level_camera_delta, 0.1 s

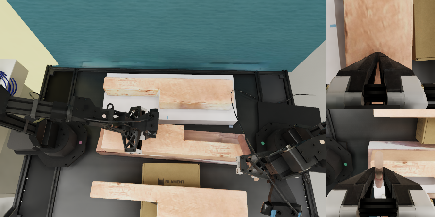R 268 656 59, 0 100 -1, -100 0 7, 10. L -53 754 183, 49 87 -4, -7 -1 -100, 0. Camera 915, 0 94 35, 100 0 0

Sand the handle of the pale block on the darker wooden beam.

R515500503500501500490 L494510500500500504500
